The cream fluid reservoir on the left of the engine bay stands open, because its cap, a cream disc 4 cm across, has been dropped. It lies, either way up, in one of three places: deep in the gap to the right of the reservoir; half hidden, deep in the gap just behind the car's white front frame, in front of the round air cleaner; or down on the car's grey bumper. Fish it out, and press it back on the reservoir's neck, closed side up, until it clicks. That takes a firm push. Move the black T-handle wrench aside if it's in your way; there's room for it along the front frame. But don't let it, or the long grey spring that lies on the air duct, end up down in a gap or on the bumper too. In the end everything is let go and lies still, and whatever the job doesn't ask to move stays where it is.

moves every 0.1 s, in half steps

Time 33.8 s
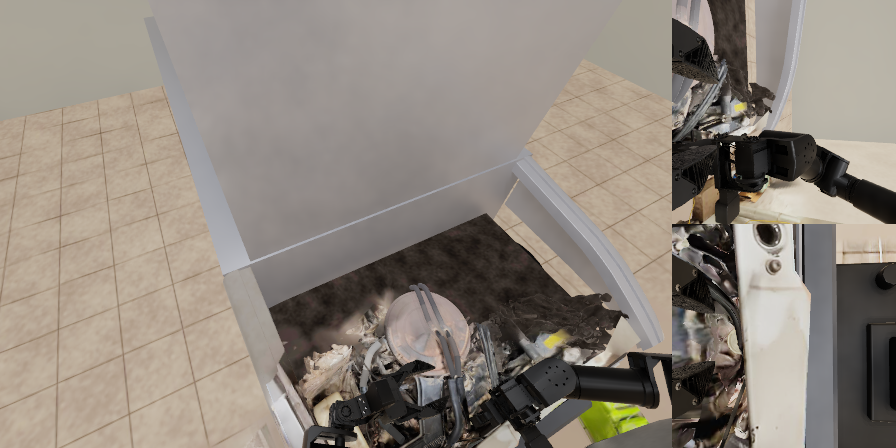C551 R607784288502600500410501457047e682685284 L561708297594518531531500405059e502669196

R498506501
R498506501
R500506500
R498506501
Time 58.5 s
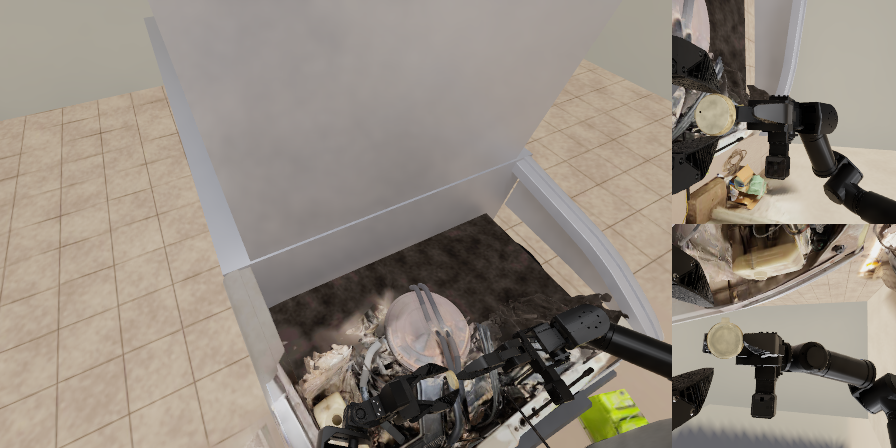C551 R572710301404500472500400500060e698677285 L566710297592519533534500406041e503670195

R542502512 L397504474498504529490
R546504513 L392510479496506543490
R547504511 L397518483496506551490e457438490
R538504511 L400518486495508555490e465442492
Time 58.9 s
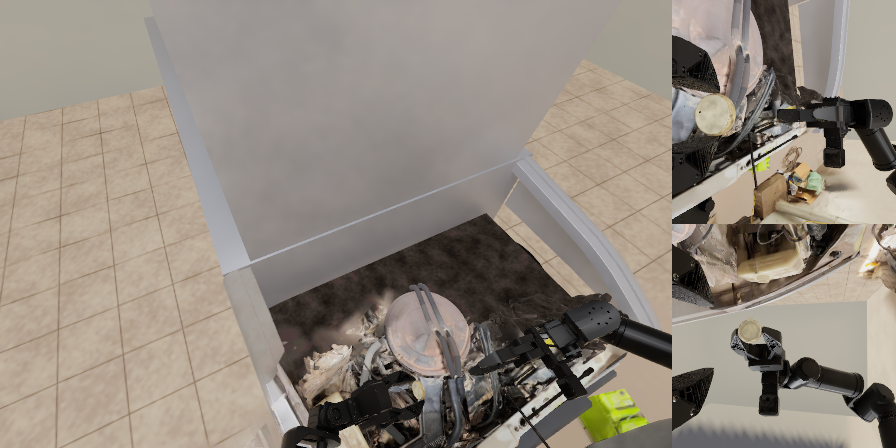C551 R580710303404500472500400500060e703673286 L545714292583547528528506404041e494657192

R533504509 L402518486493508554490
R519504506 L402516486495508553490
R508506502 L400516486495508553490
R502504501 L409518484493508552490
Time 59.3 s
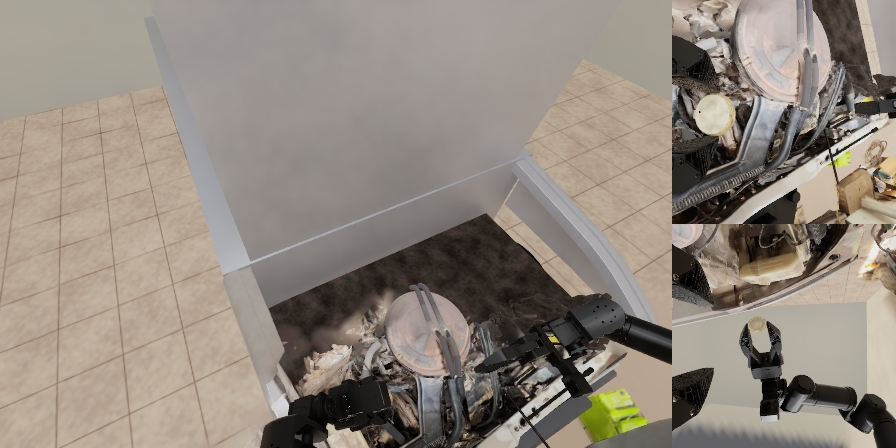C551 R583710304404501472500400500060e704672286 L524719289560577521519512403041e488647192

R502504501 L417520484493510552490
R502504499 L434524485491512552490
L446524486489512551490
L456524487490512549490
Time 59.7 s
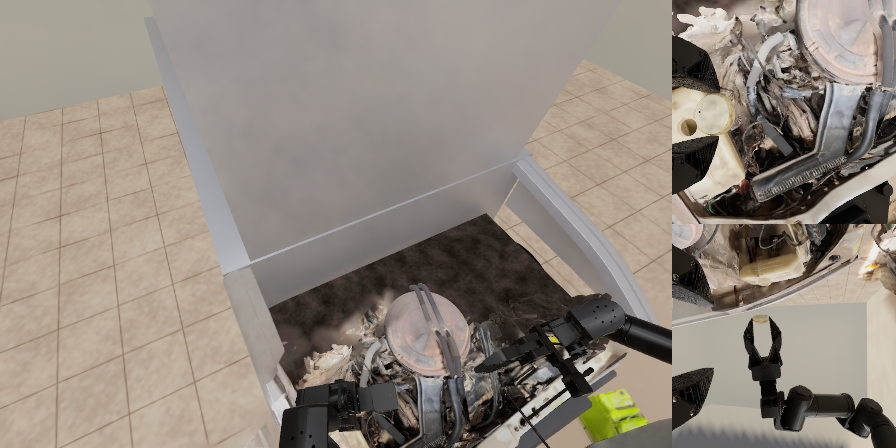C551 R583710304404501472499400500060e704672286 L510724286531594512508510401041e486643194

L460526488492512548490
L462526487491514547490e511536518
L464526488489514547490e513542520
L475524493492510535490
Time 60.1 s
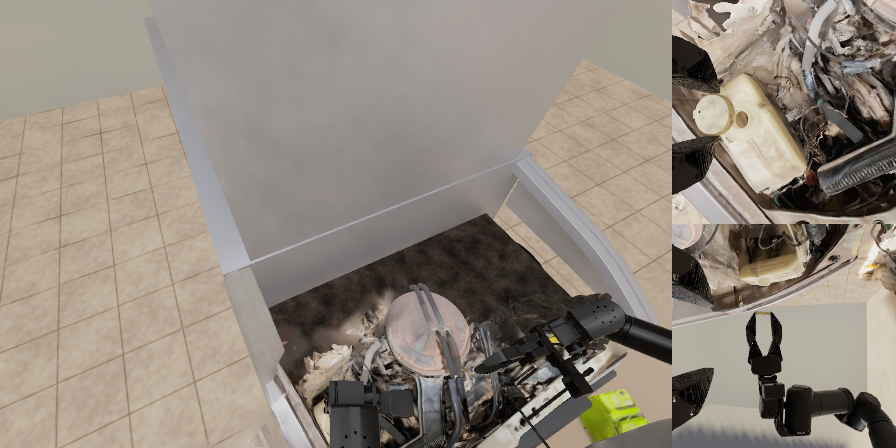C551 R583711304404501472499400500060e705672286 L499730283492600504495503400041e488650197

L481520493494508527490
L489510495497504516490
L505504497
hold
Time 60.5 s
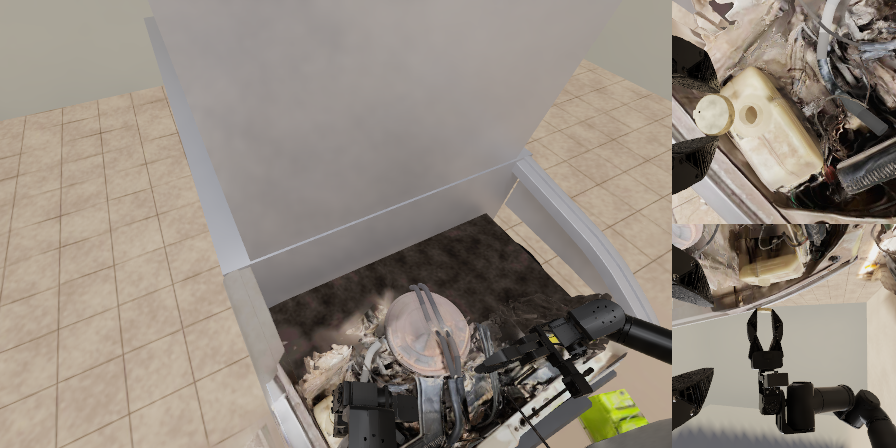C551 R583711304404501472499400500060e705672286 L497732282482598502491501400041e489652199

hold
hold
L500518500
L498536501502498499490
L499556498505498497490
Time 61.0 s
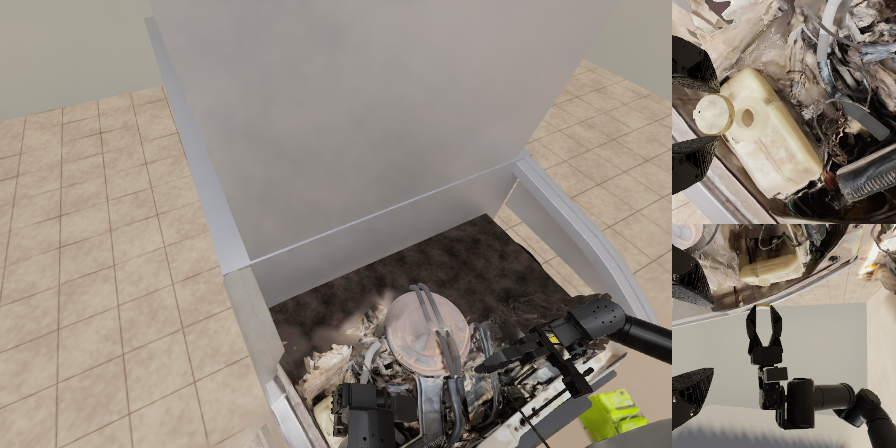C551 R583711304404501472499400500060e705672286 L497736283483598504492503400041e490654199

L500564494505500497490
L503558490
L502548492
L503532497
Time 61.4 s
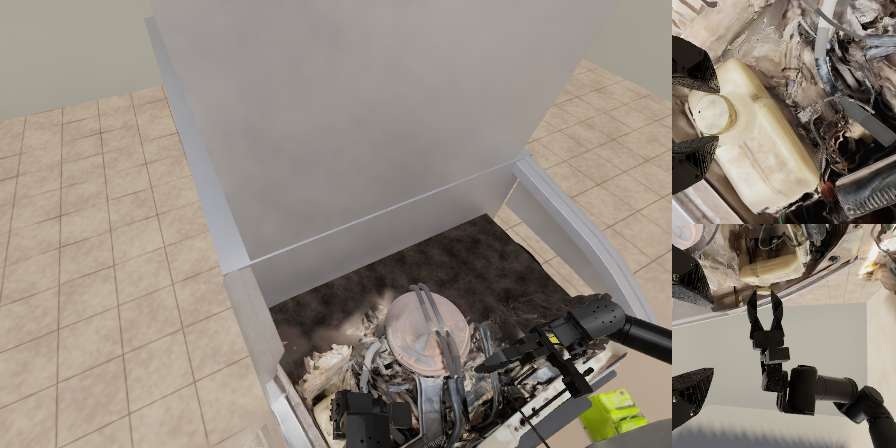C551 R584711304404501472499400500060e705672286 L497746283483598506493505400041e491657198

L503520497
L502514499
L503514497
L504512495
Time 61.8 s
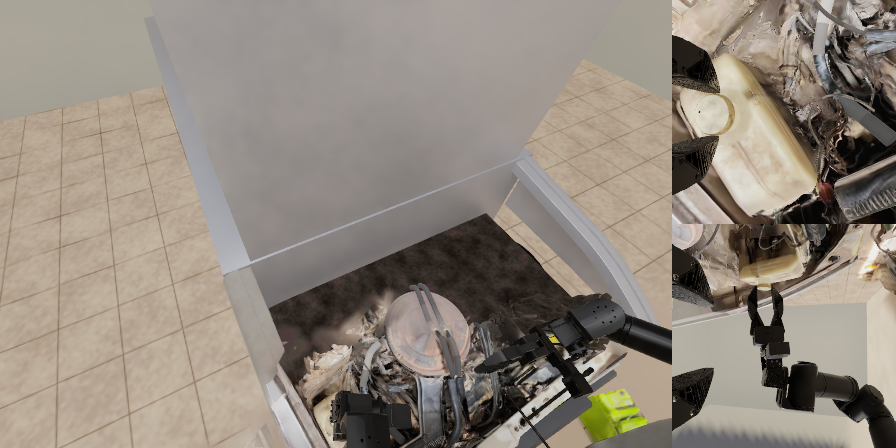C551 R584711304404501472499400500060e705672286 L497749282483598506493505400041e492658198

L503512497
L503512497
L504514495
L506516493
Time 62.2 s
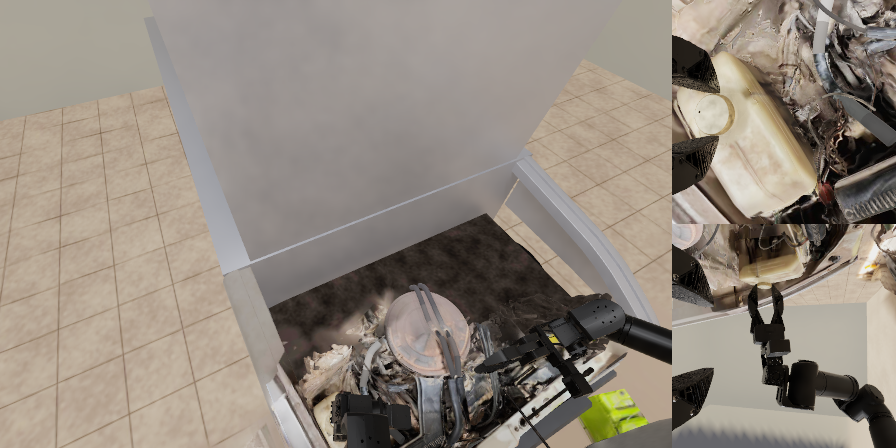C551 R584711304404501472499400500060e705672286 L497750282483598506493505400041e492658198

L506516493
L506510493
L506510493
L506510493
L506508493
L506508493
L506510493
L506510493
L506508493
L506508493
L506510493
L503504497500500500514
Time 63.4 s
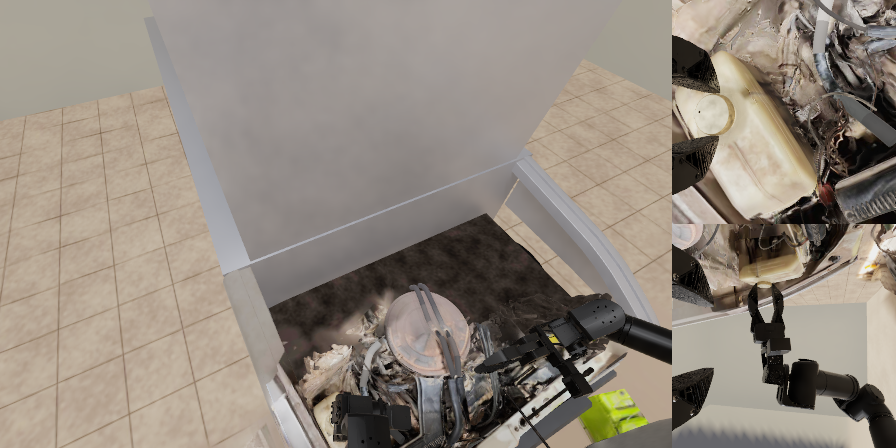C551 R584711304404501472499400500060e705672286 L497750282483598506492505400042e493658198

L500500500500500500514
L500478500500500500511
L500456500500500500505
L496432505498500501500
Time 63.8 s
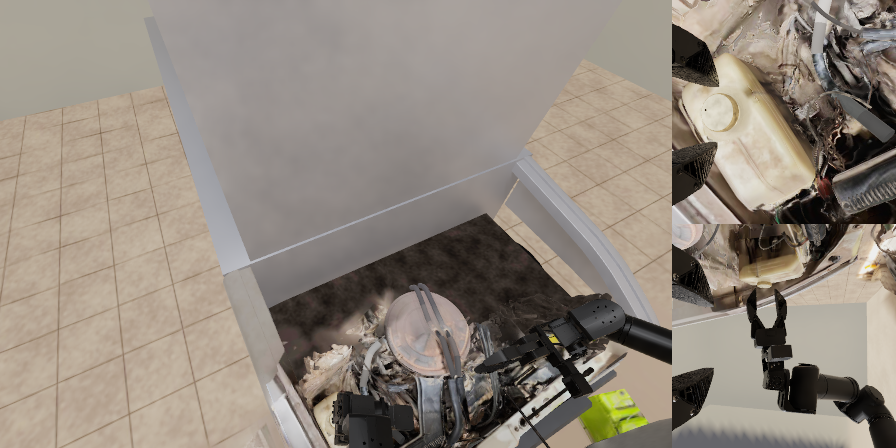C551 R584711304404501472499400500060e705672286 L498745281483598505492503400053e491656198

L496422505496500501500
L495428511498500501500
L493438508498500501500
L496466505
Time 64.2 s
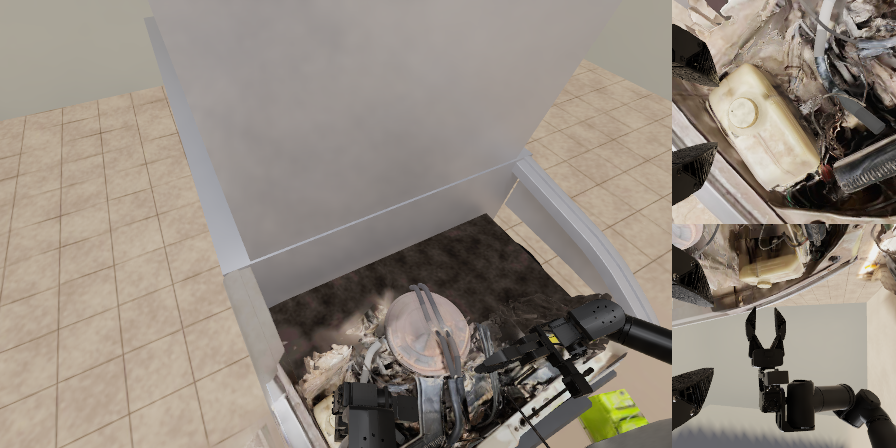C551 R584711304404501472499400500060e705672286 L498733282483599502492500400053e489653199

L494486505
hold
hold
hold
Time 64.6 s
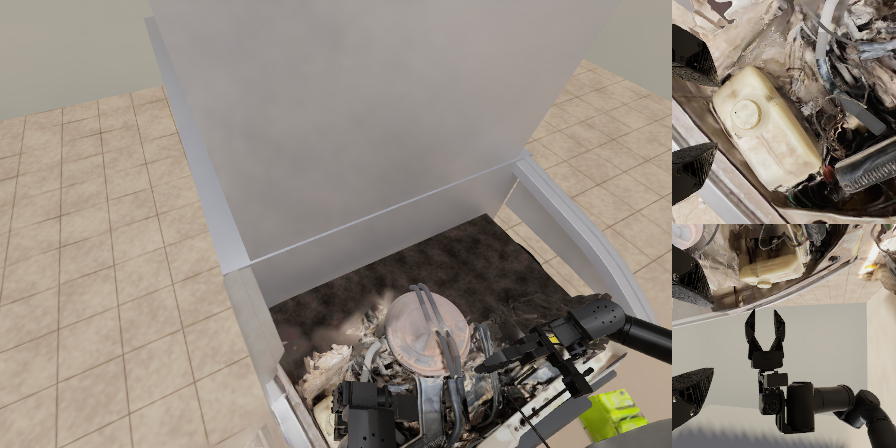C551 R584711304404501472499400500060e705672286 L497732282483599502492500400053e489652199

hold
hold
hold
hold
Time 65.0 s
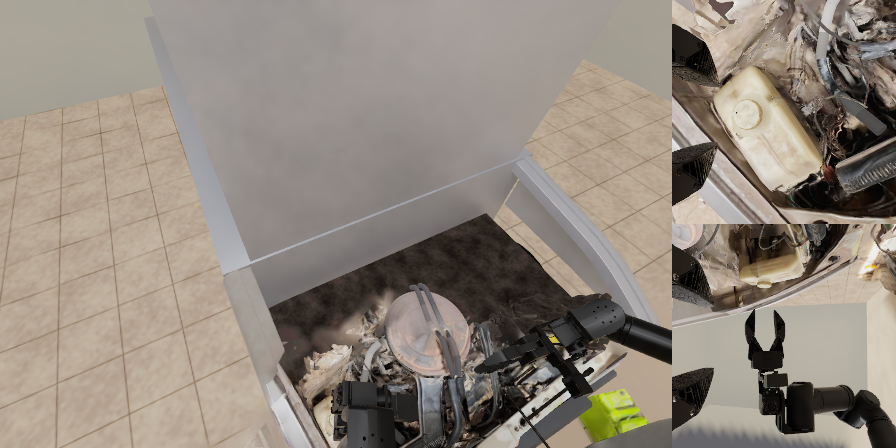C551 R584711304404501472499400500060e705672286 L497732282483599502492500400053e489652199

hold
hold
hold
hold
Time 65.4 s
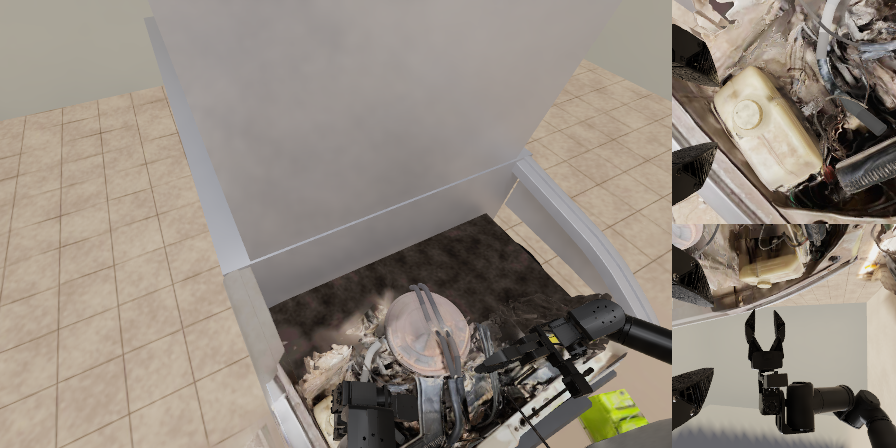C551 R584711304404501472499400500060e705672286 L497732282483599502492500400053e489652199

done
